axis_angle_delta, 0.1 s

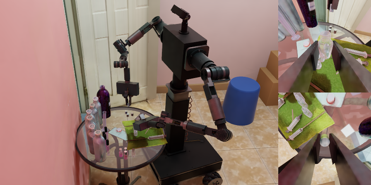R 400 27 130, 5 25 -97, 75 -65 -13, 16. L 391 204 102, 19 -84 -51, -98 -21 -2, 22. Camera 864 1539 1303, -28 -78 -56, -94 34 0

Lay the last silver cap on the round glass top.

right position: -1.0 -2.2 -1.6; rotation: -0.33 0.25 -0.91 19.8; gripper: 0.9
left position: -1.1 3.6 -2.1; rotation: -0.54 -0.04 0.84 10.5; gripper: 1.1
